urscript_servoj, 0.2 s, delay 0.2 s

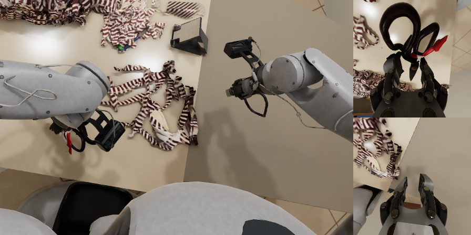R joints 7 -45 -18 -95 3 21 65, 430 -200 137, 7 5 -100, 51 -86 -1, 30. L joints 17 -32 12 -122 51 -41 -61, 252 214 79, -1 1 -100, -90 43 1, 43. Camera 105 224 861, 26 -33 -91, 15 -91 38
servoj([0.1169, -0.7798, -0.3120, -1.6627, 0.0503, 0.3632, 1.1398]) # right
rq_move(191) # right
servoj([0.2909, -0.5667, 0.2106, -2.1282, 0.8912, -0.7226, -1.0629]) # left
rq_move(165) # left

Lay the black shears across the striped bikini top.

servoj([0.1361, -0.6470, -0.3132, -1.6877, 0.0316, 0.2943, 1.1044]) # right
rq_move(192) # right
servoj([0.2479, -0.7617, 0.2106, -2.0169, 0.7671, -0.6630, -1.1355]) # left
rq_move(255) # left
